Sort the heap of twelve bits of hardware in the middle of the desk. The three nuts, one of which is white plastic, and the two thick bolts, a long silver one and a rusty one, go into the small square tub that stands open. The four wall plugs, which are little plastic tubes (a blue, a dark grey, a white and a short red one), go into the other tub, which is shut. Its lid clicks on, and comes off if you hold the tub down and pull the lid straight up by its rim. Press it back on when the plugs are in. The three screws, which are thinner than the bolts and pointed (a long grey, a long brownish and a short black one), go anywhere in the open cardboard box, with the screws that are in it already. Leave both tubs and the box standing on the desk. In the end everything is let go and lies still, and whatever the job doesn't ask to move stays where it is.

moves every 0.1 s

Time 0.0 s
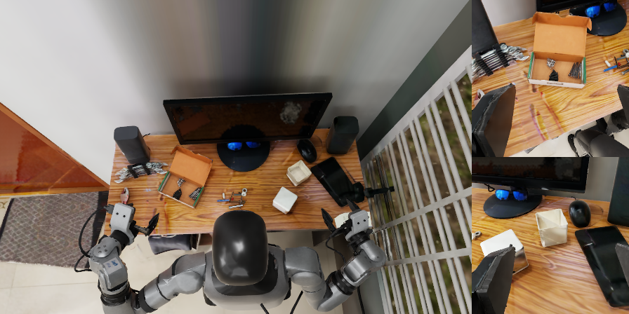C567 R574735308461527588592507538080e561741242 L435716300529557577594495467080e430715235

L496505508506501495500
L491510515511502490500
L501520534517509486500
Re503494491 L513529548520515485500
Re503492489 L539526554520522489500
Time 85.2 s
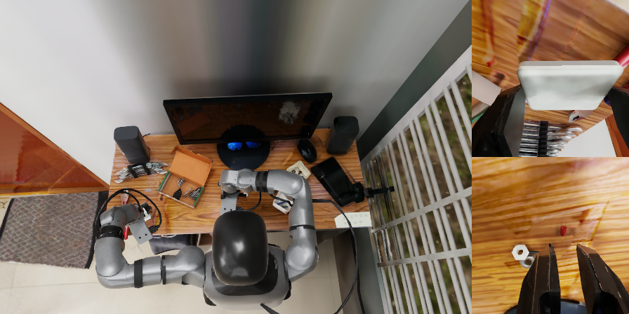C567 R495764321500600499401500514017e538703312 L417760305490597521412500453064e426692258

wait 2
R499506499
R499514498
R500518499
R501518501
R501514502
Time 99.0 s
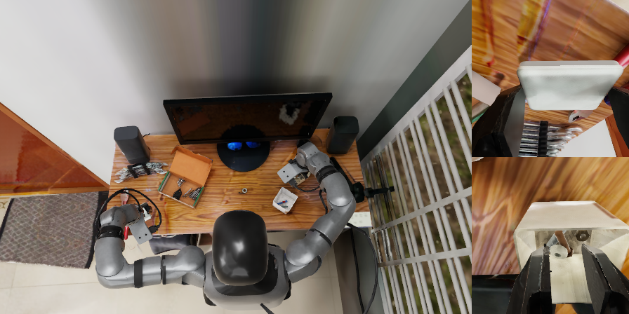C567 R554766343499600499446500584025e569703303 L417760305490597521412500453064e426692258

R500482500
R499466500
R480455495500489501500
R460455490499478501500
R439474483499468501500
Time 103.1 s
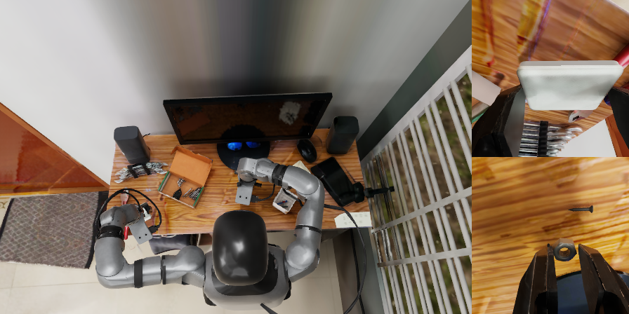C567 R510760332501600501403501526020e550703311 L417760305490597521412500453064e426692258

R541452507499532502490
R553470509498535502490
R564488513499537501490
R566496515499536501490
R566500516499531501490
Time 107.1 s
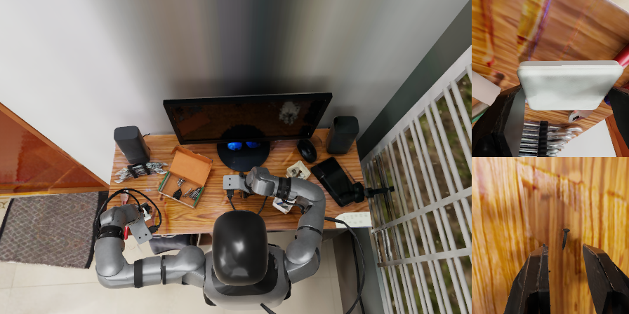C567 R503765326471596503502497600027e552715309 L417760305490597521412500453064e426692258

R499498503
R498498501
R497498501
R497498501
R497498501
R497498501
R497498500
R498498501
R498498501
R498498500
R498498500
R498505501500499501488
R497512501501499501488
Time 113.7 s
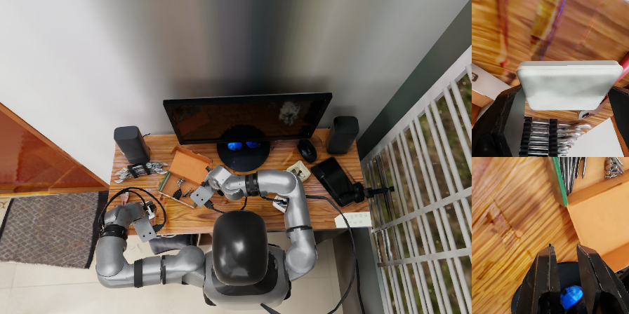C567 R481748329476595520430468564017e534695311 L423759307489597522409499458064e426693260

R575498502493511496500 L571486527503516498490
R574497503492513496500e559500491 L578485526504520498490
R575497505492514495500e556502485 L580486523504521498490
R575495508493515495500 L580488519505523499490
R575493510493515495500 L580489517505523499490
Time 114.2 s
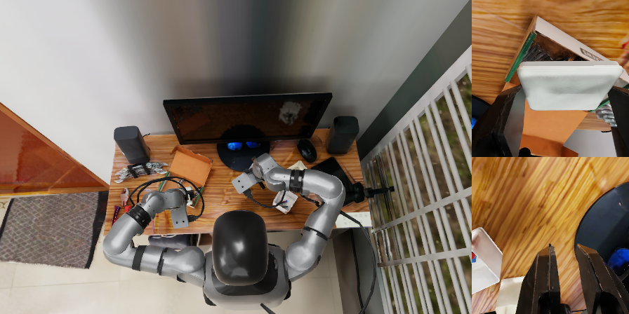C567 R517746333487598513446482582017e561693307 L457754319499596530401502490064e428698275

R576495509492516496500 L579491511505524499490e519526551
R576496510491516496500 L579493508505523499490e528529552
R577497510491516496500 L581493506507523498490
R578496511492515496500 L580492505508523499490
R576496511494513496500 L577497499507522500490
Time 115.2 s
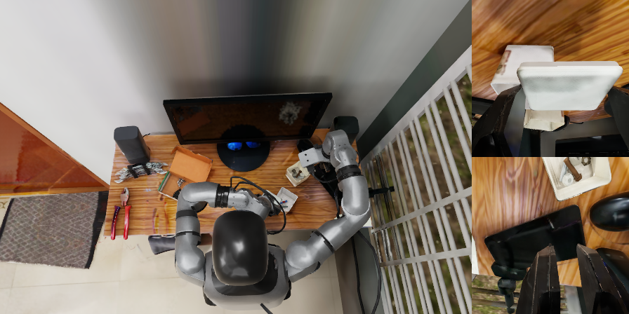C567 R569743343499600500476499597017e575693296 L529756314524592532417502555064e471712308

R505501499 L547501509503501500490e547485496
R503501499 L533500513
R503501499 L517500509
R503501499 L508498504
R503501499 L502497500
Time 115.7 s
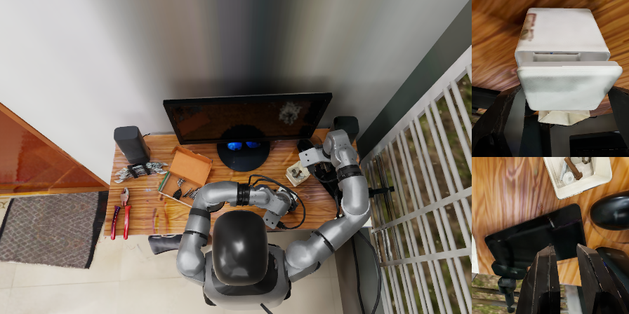C567 R569743343499600500476500597017e575693296 L540757319523591535416500554064e483709307

R503501499 L502497498
R503501499 L503497497
R503501499 L503497497
R503501499 L503497498
L503496498
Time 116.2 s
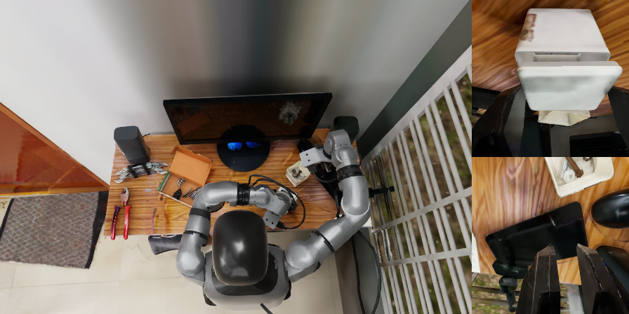C567 R570743343499600500477500597017e575693296 L540757319523591535416500554064e483709307

L503497498
L503497497
L503497497
L503496497
L503496498
L503498496500502500490
L504500495500503501490
L504503495500503501490
L503504496
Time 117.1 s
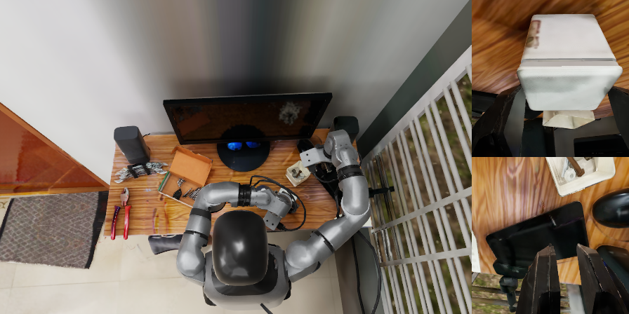C567 R570743343499600500477500597017e575693296 L540758317522591534417500556064e484709307

L502505497
L501506496500502501490
L499509495499502502490
L497512493498503503490
L496514491496503504490
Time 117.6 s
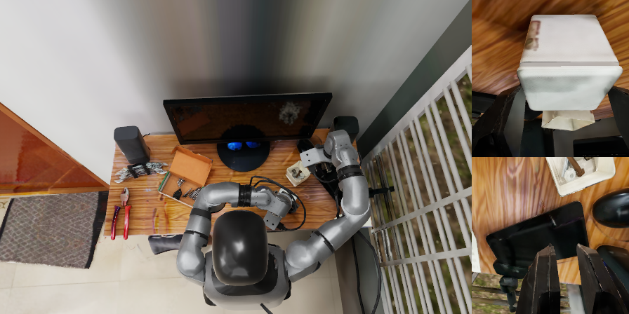C567 R570743343499600500477500597017e575693296 L540759318523591534417500555064e484709307

L495515491495502504490
L494512492496502505490
L496511491495503504490
L498505494498502502490
L501499496501502499490
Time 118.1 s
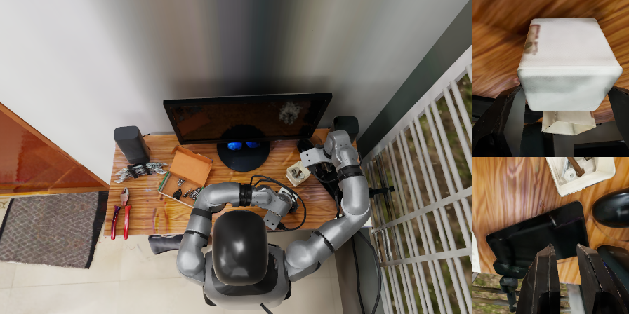C567 R570743343499600500477500597017e575693296 L540760318522592533417500555064e484710307

L501500496
L500501497
L500501496
L500502496
L500502496
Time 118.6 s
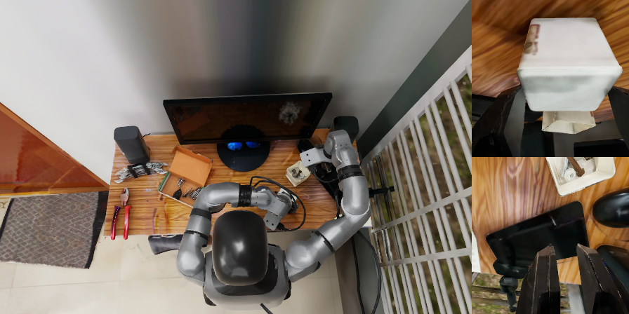C567 R570743343499600500477500597017e575693296 L540760318522592534417500555064e484710307

L500502497
L500502497
L500502497
L500502496
L500502496
L500502497
L500501497
L500501497
R500500500500500500540 L500501497499501501517
R500500500500500500540 L500501497500501501517
R500500500500500500540 L500501497500501501514
R500500500500500500530 L503498498
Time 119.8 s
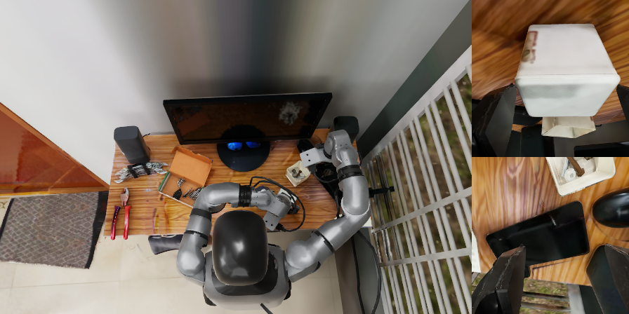C567 R570743343499600500477500597069e575693296 L539761317521592533417499556079e484710307

R500500500500500500517 L503498498
R500500500500500500506 L503497498
L502497499
L502497499
L502497499
L501483501
L499469503501499498500
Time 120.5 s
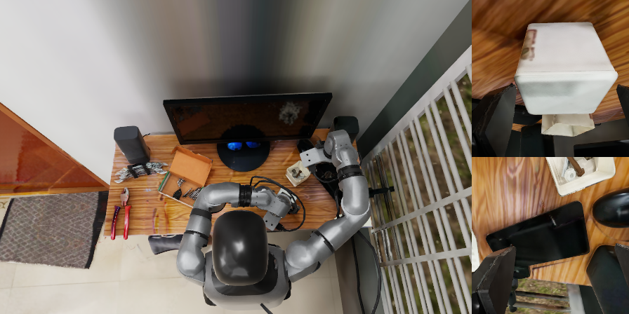C567 R570743343499600500477500597079e575693296 L539758318521592534417498556079e482709307

L479461501
L459463499
L444473496
L441483492499504499500
L444489491500505499500e442488490
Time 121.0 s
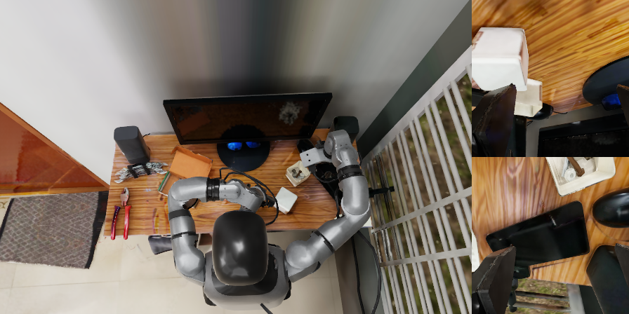C567 R570743343499600500477500597079e575693296 L516748320520592534415499552079e462704308

Re498493501 L450490493501505499500e448486484
Re497492501 L465493493500505499500
L477495493499504500500
R500502498 L491496495500503499500
L498496497
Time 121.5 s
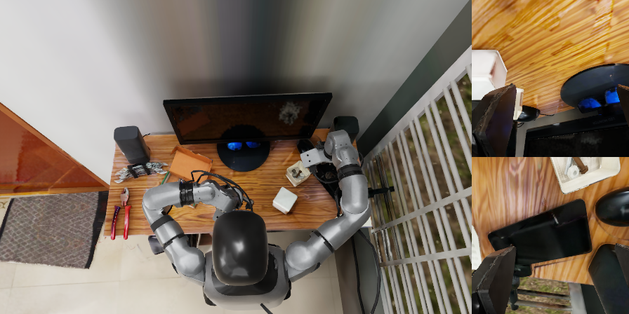C567 R571743342501600499477501597079e574691297 L502746318521592533416499555079e447701302

R498499501 L502497498
R498499502 L502497500
R498499502 L502497501
R498499502 L502497501
R497499501 L502497501
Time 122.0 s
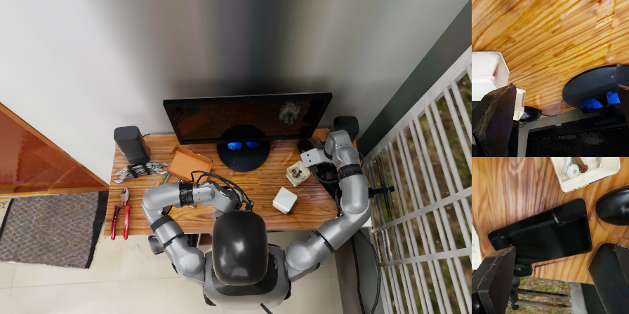C567 R571743342501600499478501597079e574691297 L502746317522592533417500556079e447701302

R497499501 L502497501
R497499501 L502497501
R498499501 L502497501
R498499501 L502496501
R498499502 L502497501
R498499502 L502497501
R499499501 L502497501
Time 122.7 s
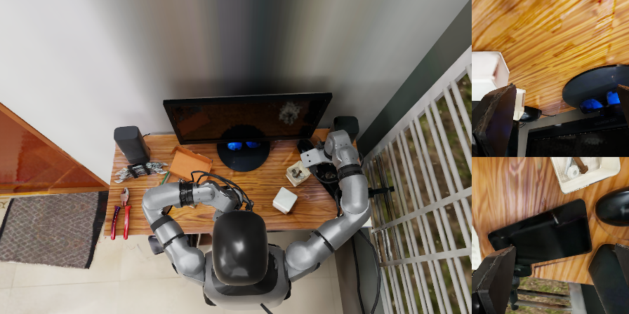C567 R571743342501600499477501597079e574691297 L502746317522592533417500555079e447701302

R498499501 L502496501
R498499501 L502496501
R498499501 L501497501
R498499501 L501497501
R498499501 L501497501
R498499501 L501497501
L501497501
L501498501
hold
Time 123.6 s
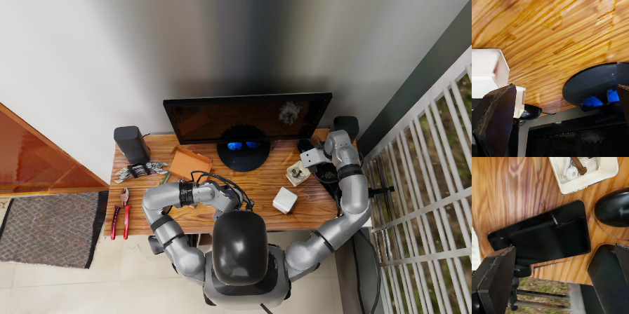C567 R571743342500600499477501597079e574691297 L502746317522592534417500556079e447701302

done
